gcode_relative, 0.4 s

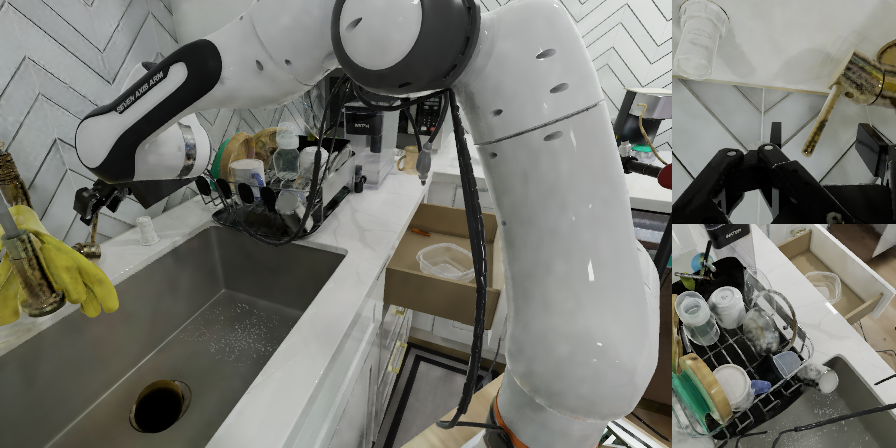R 689 436 119, 45 45 -77, -71 71 1, 59. Camera -103 368 426, 75 -47 -46, -53 -85 0

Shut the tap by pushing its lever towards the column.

G91 G1 X0.4 Y0.5 Z0.1 A0.0 B0.0 C0.0 S60.0
